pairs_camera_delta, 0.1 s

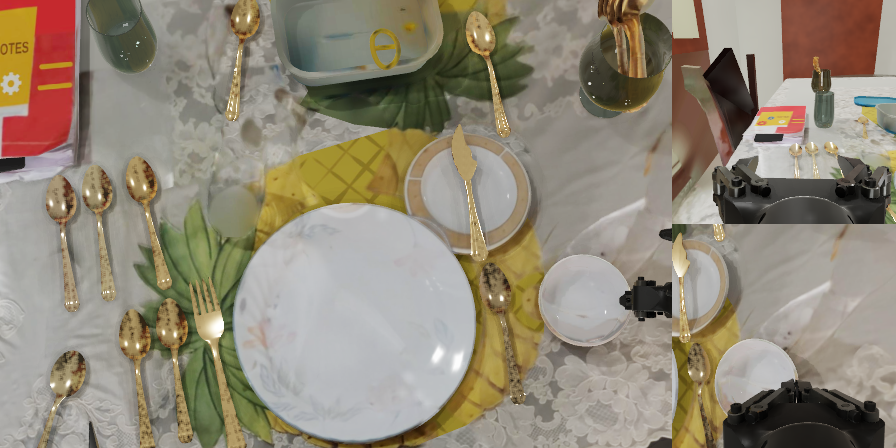R 314 83 1160, -23 8 97, 97 3 23, 4. L -273 197 999, -14 -85 50, 99 -14 5, 89. Camera 1174, 0 -26 -97

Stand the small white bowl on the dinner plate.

R: position x=+0 y=+0 z=+0 rotation rx=+0.0 ry=+0.0 rz=-0.1 grip=-4
